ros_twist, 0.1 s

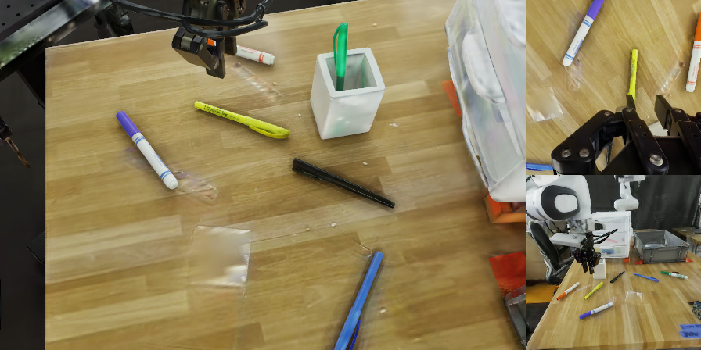R 484 102 126, 0 0 -100, -35 94 0, 30. Camera 759 -133 539, -30 33 -89, 74 67 0

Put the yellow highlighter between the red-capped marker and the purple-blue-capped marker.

twist: {linear: {x: 0.000, y: 0.000, z: 0.000}, angular: {x: 0.00, y: 0.00, z: 0.00}}
gripper: {position: 0.030}
